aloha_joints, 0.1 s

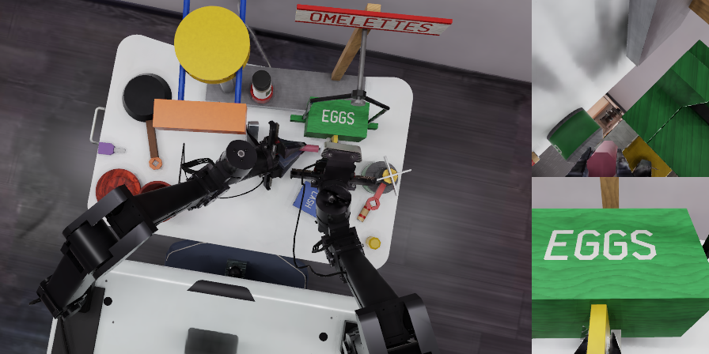R joints 25 101 29 43 19 10, 391 -188 108, 88 5 -48, 5 -100 -1, 8. L joints -43 132 67 40 15 -120, 382 -119 75, 45 -79 -42, 71 3 70, 15. Camera 262 -67 999, 5 1 -100, 16 -99 0
[-0.744, 2.305, 1.170, 0.706, 0.258, -2.101, 0.17, 0.436, 1.768, 0.500, 0.759, 0.331, 0.178, 0.09]

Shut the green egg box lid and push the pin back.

[-0.767, 2.330, 1.221, 0.688, 0.236, -2.113, 0.00, 0.435, 1.779, 0.498, 0.745, 0.323, 0.175, 0.04]
